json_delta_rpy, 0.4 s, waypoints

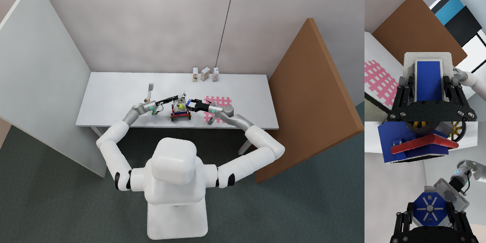R 504 -106 175, 44 85 -29, -86 49 12, 56. L 533 -16 213, 17 -95 26, -67 8 74, 48. Camera -180 -25 1245, 46 -2 -89, -3 -100 1

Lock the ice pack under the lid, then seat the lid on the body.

{"right": {"position": {"x": -1.3, "y": 12.2, "z": 11.0}, "rotation": {"roll": 2.2, "pitch": -2.0, "yaw": 1.5}, "grip": 0.20}, "left": {"position": {"x": 0.7, "y": -0.4, "z": 0.0}, "rotation": {"roll": 0.0, "pitch": 0.0, "yaw": -0.3}, "grip": 0.05}}
